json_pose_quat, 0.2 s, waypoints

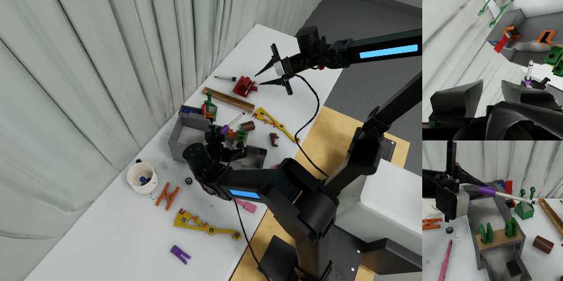R 405 -165 267, 67 64 -39, -72 42 -55, 29. L 426 49 201, 34 -90 -26, 18 -21 96, 19. Camera 192 420 874, 30 -42 -86, -83 -56 -1
{"right": {"position": [0.405, -0.165, 0.267], "rotation": [0.551, -0.538, 0.637, 0.034], "gripper": 0.029}, "left": {"position": [0.426, 0.049, 0.201], "rotation": [0.604, 0.772, 0.180, 0.083], "gripper": 0.019}}

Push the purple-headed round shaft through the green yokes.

{"right": {"position": [0.379, -0.183, 0.272], "rotation": [0.540, -0.505, 0.671, 0.052], "gripper": 0.028}, "left": {"position": [0.404, 0.113, 0.177], "rotation": [0.563, 0.742, 0.364, -0.005], "gripper": 0.000}}
